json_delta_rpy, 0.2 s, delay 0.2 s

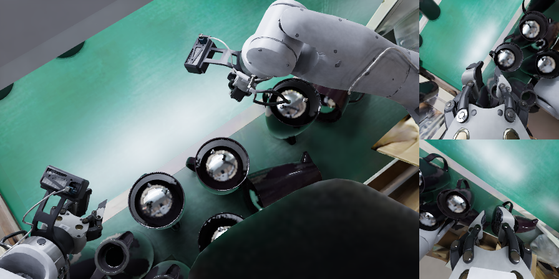R 464 -167 290, 18 16 -97, 65 -76 -1, 22. L 364 192 318, 45 -51 -73, -74 -67 1, 21. Camera 184 38 1045, 26 -13 -96, -45 -89 0

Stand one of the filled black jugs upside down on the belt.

{"right": {"position": {"x": -12.4, "y": 13.1, "z": -11.5}, "rotation": {"roll": -4.2, "pitch": 3.8, "yaw": 4.7}, "grip": 0.17}, "left": {"position": {"x": -13.1, "y": -22.5, "z": -8.9}, "rotation": {"roll": 0.9, "pitch": 0.7, "yaw": -4.7}}}
